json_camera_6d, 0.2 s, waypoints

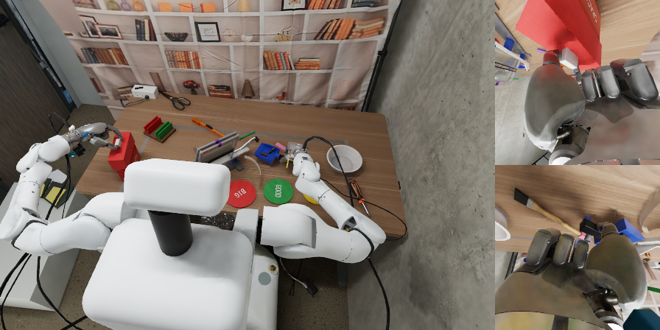R 169 -31 1343, -22 49 84, -51 68 -53, 18, tips -61 -152 229, -58 -179 229, -31 -148 132, -10 -150 128, 9 -157 121. L -552 -91 1235, 43 51 75, -9 -80 60, 32, tips -59 150 218, -60 195 219, -28 156 122, -8 158 118, 12 163 109. Camera 1106, 0 -61 -79
{"right": {"position": [0.169, -0.031, 1.343], "rotation": [0.828, 0.551, -0.099, -0.514, 0.677, -0.527], "gripper": 0.018, "thumb": [-0.061, -0.152, 0.229], "index": [-0.058, -0.179, 0.229], "middle": [-0.031, -0.148, 0.132], "ring": [-0.010, -0.150, 0.128], "little": [0.009, -0.157, 0.121]}, "left": {"position": [-0.552, -0.091, 1.235], "rotation": [-0.900, 0.323, 0.293, -0.091, -0.797, 0.597], "gripper": 0.032, "thumb": [-0.059, 0.150, 0.218], "index": [-0.060, 0.195, 0.219], "middle": [-0.028, 0.156, 0.122], "ring": [-0.008, 0.158, 0.118], "little": [0.012, 0.163, 0.109]}}

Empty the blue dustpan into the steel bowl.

{"right": {"position": [0.172, -0.035, 1.335], "rotation": [0.827, 0.553, -0.100, -0.516, 0.678, -0.524], "gripper": 0.000, "thumb": [-0.061, -0.152, 0.229], "index": [-0.058, -0.179, 0.229], "middle": [-0.031, -0.148, 0.132], "ring": [-0.010, -0.150, 0.128], "little": [0.009, -0.157, 0.121]}, "left": {"position": [-0.553, -0.091, 1.235], "rotation": [-0.900, 0.322, 0.294, -0.091, -0.798, 0.596], "gripper": 0.000, "thumb": [-0.060, 0.150, 0.218], "index": [-0.060, 0.194, 0.219], "middle": [-0.028, 0.156, 0.122], "ring": [-0.008, 0.158, 0.118], "little": [0.012, 0.163, 0.109]}}
